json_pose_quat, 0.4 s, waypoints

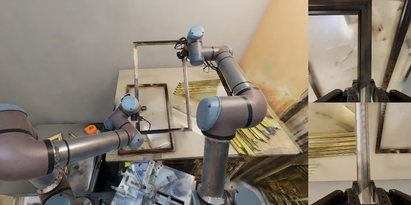R 853 -257 358, 54 0 -84, 2 100 0, 27. L 552 93 166, 54 -1 -84, 0 100 -1, 27. Camera -64 -16 940, 66 -1 -75, -3 -100 -2
{"right": {"position": [0.853, -0.257, 0.358], "rotation": [0.279, 0.008, 0.960, 0.000], "gripper": 0.027}, "left": {"position": [0.552, 0.093, 0.166], "rotation": [0.281, -0.002, 0.960, -0.004], "gripper": 0.027}}

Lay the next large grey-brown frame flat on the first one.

{"right": {"position": [0.849, -0.245, 0.326], "rotation": [0.246, 0.006, 0.969, -0.002], "gripper": 0.000}, "left": {"position": [0.535, 0.107, 0.154], "rotation": [0.248, -0.002, 0.969, -0.002], "gripper": 0.000}}
